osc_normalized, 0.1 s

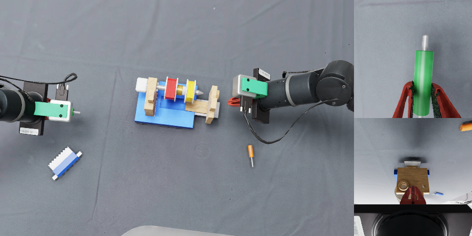R 442 -64 89, -2 72 -69, -100 -1 1, 0. L 392 336 78, 20 -24 -95, -98 1 -21, 17. Camera 206 41 921, 22 2 -97, 9 -100 0

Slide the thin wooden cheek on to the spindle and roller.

[0.004, -0.003, -0.012, 0.048, -0.016, -0.004, 1.00, -0.004, -0.032, 0.001, 0.019, -0.031, -0.038, 1.00]
